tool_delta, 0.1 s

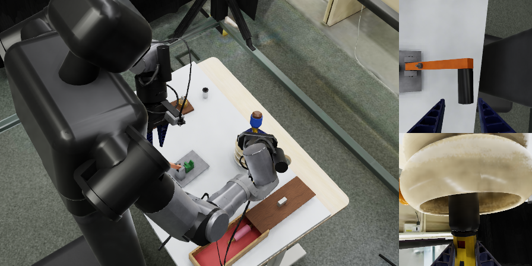R 181 1235 852, 5 62 78, -99 -4 10, 21. L -130 1167 748, 8 84 -53, -69 -34 -64, 36. Camera 1369, 0 83 56, 100 0 0

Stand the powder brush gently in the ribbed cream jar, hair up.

R500501502500500501479 L500500500500500500501
